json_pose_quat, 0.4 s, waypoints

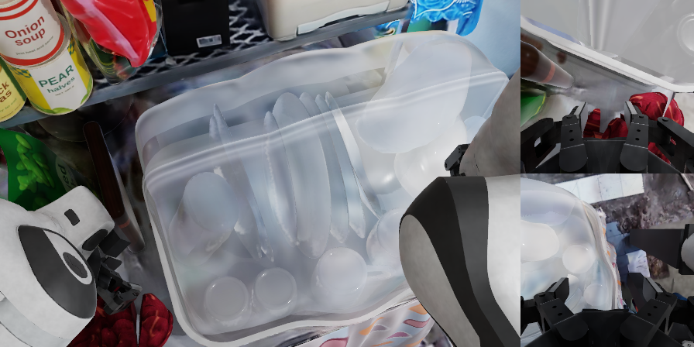R 326 -232 304, -2 -1 -100, -100 -1 2, 85. L 375 175 107, 7 -32 -94, -83 -55 13, 43. Camera 131 7 983, 40 -4 -92, -10 -99 0
{"right": {"position": [0.326, -0.232, 0.304], "rotation": [0.011, 0.711, -0.703, -0.006], "gripper": 0.085}, "left": {"position": [0.375, 0.175, 0.107], "rotation": [0.128, 0.873, -0.458, 0.107], "gripper": 0.043}}

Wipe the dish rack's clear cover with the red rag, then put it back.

{"left": {"position": [0.375, 0.178, 0.120], "rotation": [0.126, 0.875, -0.456, 0.101], "gripper": 0.085}}
